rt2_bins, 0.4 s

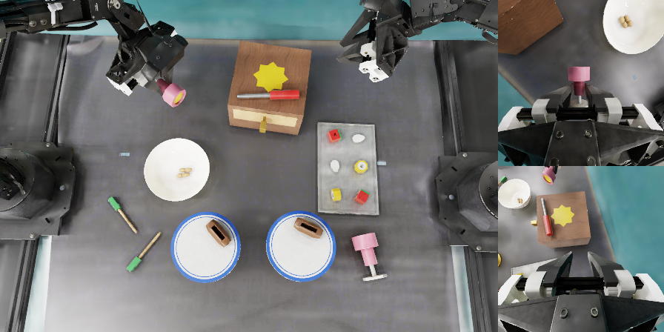R 247 -163 165, 13 63 -77, 98 -22 -2, 29. L 217 194 68, -18 -25 -95, -80 60 0, 21. Camera -173 1 787, 29 1 -96, 3 -100 -1

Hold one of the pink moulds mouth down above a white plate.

0 128 128 128 128 128 128 132 131 100 161 138 98 106 255
